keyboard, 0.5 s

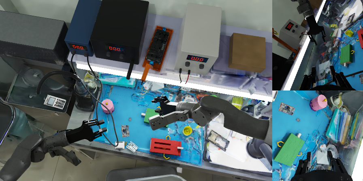R 83 911 292, -57 75 34, -32 -58 75, 38. L -130 890 202, 94 4 34, 17 80 -57, 33. Camera 1163, 0 93 37, 100 0 0

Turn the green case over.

R> d3 f88 s28 k3 q26 l24
